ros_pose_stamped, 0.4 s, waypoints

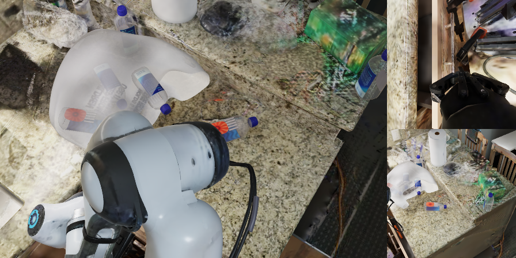R 161 236 -78, 27 -41 -87, -93 12 -34, 0. Camera -26 -60 1061, 47 25 -85, 47 -88 0
pose: {position: {x: 0.1609, y: 0.2356, z: -0.0777}, orientation: {x: 0.614, y: -0.747, z: 0.253, w: 0.029}}
gripper: {position: 0.0000}

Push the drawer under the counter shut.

pose: {position: {x: 0.2178, y: 0.2279, z: -0.0904}, orientation: {x: 0.583, y: -0.740, z: 0.333, w: -0.039}}
gripper: {position: 0.0003}
